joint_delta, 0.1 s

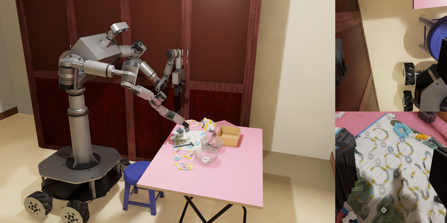R joints 39 76 -30 -61 45 15 60, 512 60 114, 42 67 -62, 85 -53 0, 59. L joints 3 61 -89 -113 -39 147 -41, 352 446 199, 1 0 -100, -2 -100 0, 72. Camera 1036 -1677 859, -32 88 -34, 94 34 0

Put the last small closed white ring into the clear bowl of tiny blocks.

R467541560484434569520501 L500500500500500500500499
